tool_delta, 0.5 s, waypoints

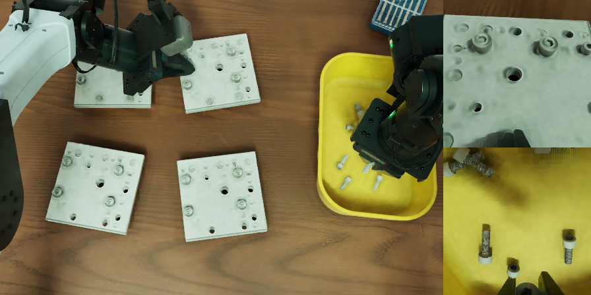R 227 649 191, -8 100 -2, 84 6 -54, 12. L -43 664 336, 80 60 6, 12 -7 -99, 0. Camera 712, 2 95 30, 100 -2 0

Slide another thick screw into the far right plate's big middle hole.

R504446438502534465494 L485502505500495498500
